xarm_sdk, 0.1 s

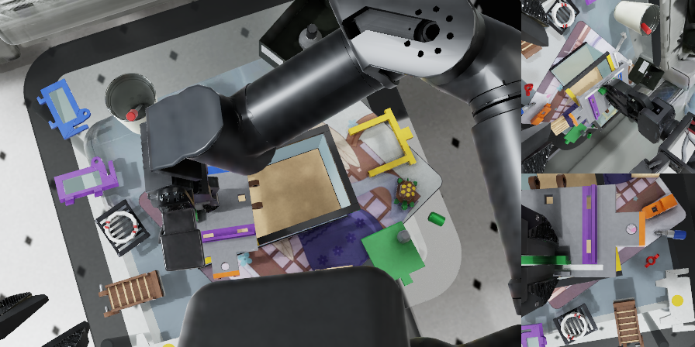R 319 62 182, -8 0 -100, 19 98 -1, 11. L 225 257 265, 34 -78 -52, -63 -60 49, 82. Camera 130 16 1174, 20 -7 -98, -33 -94 0
right.set_servo_cartesian([318.8, 61.9, 182.0, -179.2, -4.8, 169.0])
right.set_gripper_position(109)
left.set_servo_cartesian([225.3, 256.7, 265.2, 136.6, -44.1, -12.7])
left.set_gripper_position(850)

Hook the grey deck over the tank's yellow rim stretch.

right.set_servo_cartesian([319.0, 66.9, 180.4, -179.7, -5.4, 172.4])
right.set_gripper_position(0)
left.set_servo_cartesian([225.3, 256.7, 265.2, 136.6, -44.1, -12.6])
